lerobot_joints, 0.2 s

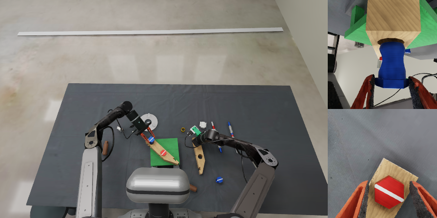R joints 21 135 -71 -31 -64 32, 473 -224 57, 28 19 -94, 59 -81 1, 45. L joints -29 166 -127 -46 89 -79, 443 66 181, -58 -58 -58, 71 -71 0, 36. Camera 52 -24 1212, 50 1 -87, -1 -100 -2
{"right_j1.pos": 20.7, "right_j2.pos": 135.2, "right_j3.pos": -71.5, "right_j4.pos": -31.1, "right_j5.pos": -63.6, "right_j6.pos": 32.1, "right_grip.pos": 45, "left_j1.pos": -29.5, "left_j2.pos": 166.5, "left_j3.pos": -127.5, "left_j4.pos": -46.4, "left_j5.pos": 88.5, "left_j6.pos": -78.9, "left_grip.pos": 37}

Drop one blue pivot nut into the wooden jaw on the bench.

{"right_j1.pos": 21.7, "right_j2.pos": 134.0, "right_j3.pos": -69.4, "right_j4.pos": -30.5, "right_j5.pos": -64.4, "right_j6.pos": 32.7, "right_grip.pos": 45, "left_j1.pos": -29.6, "left_j2.pos": 165.7, "left_j3.pos": -126.3, "left_j4.pos": -46.1, "left_j5.pos": 87.7, "left_j6.pos": -79.0, "left_grip.pos": 0}
